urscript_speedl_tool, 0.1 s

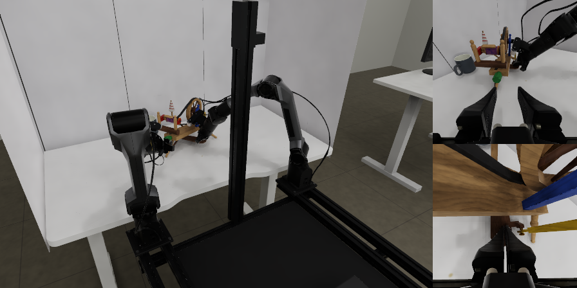R -70 669 1216, -33 78 54, 54 -32 78, 0. L -201 579 1010, 31 37 87, 94 1 -34, 41. Camera 705, 0 50 87, 100 0 0

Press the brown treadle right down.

speedl(in_tool([0.070, 0.014, -0.032, -0.02, 0.20, 0.02]), a=5) # right
rq_move(255) # right
speedl(in_tool([0.000, 0.000, 0.000, 0.00, 0.00, 0.00]), a=5) # left
rq_move(149) # left
